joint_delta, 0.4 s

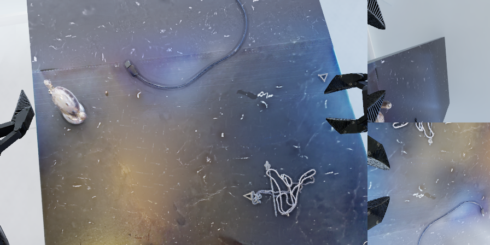R joints -1 -55 0 -118 8 23 72, 440 -284 98, 31 45 -84, 95 -9 30, 47. L joints -6 8 20 -109 -4 36 -40, 588 328 117, 92 -27 -29, -29 -96 0, 95. Camera 206 40 899, 30 -5 -95, -17 -99 0

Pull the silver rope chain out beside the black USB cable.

R427445611477557462576486
